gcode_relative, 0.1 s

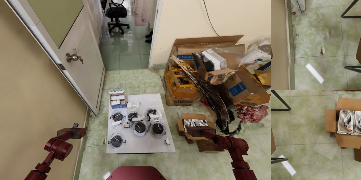R 514 -407 64, 51 1 -86, 2 -100 1, 74. L 505 406 56, 50 1 -86, -2 -100 -3, 74. Base. Camera 275 1 874, 57 0 -82, 0 -100 0

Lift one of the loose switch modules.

M100 (base) 5.1 0.6 0.0
